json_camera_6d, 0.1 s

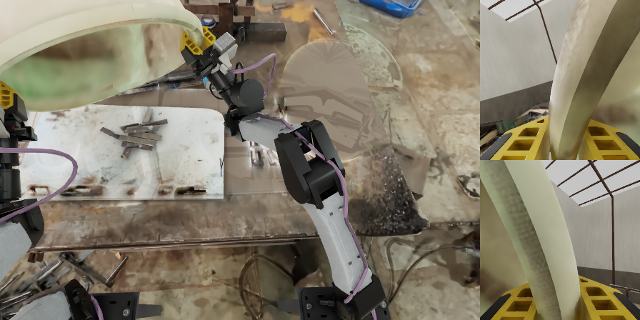R -109 -276 587, -57 -72 -39, 68 -69 26, 22. L -418 -121 454, -13 -99 7, 90 -8 43, 21. Camera 701, 7 -48 -88
{"right": {"position": [-0.109, -0.276, 0.587], "rotation": [0.458, 0.115, -0.882, 0.679, -0.685, 0.263], "gripper": 0.022}, "left": {"position": [-0.418, -0.121, 0.454], "rotation": [0.418, -0.121, -0.901, 0.900, -0.082, 0.428], "gripper": 0.021}}

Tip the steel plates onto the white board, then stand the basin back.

{"right": {"position": [-0.118, -0.272, 0.601], "rotation": [0.428, 0.079, -0.901, 0.672, -0.695, 0.258], "gripper": 0.000}, "left": {"position": [-0.427, -0.114, 0.468], "rotation": [0.381, -0.185, -0.906, 0.906, -0.120, 0.406], "gripper": 0.000}}
